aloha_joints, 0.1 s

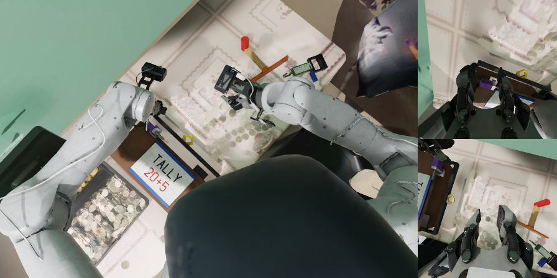R joints -59 -39 49 -114 -39 0 50, 440 -124 191, 50 50 -71, 71 -71 0, 36. L joints 13 -62 -1 -79 13 13 -63, 483 103 133, 17 -13 -98, -61 -79 0, 42. Camera 190 20 1054, 15 -5 -99, -32 -95 0
[0.226, -1.083, -0.022, -1.372, 0.233, 0.229, -1.101, 0.35, -1.036, -0.688, 0.857, -1.981, -0.681, -0.007, 0.870, 0.30]

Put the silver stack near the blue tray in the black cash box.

[0.239, -1.125, -0.011, -1.317, 0.244, 0.194, -1.079, 0.35, -1.036, -0.688, 0.856, -1.982, -0.681, -0.007, 0.870, 0.30]
